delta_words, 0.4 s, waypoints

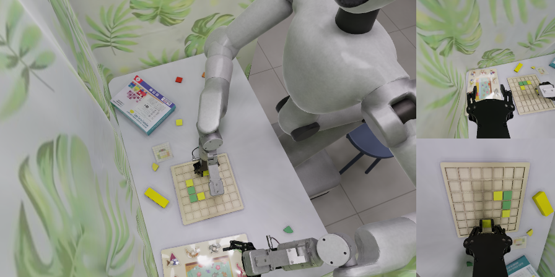R -8 946 299, -4 99 -15, -96 -8 -27, 24. L 60 742 -7, -79 60 -13, -18 -1 98, 71. Camera 985, 0 91 42, 100 0 0

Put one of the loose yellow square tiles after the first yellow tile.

R right 8 down 1 near 46 tipnear 1 close 11 L right 0
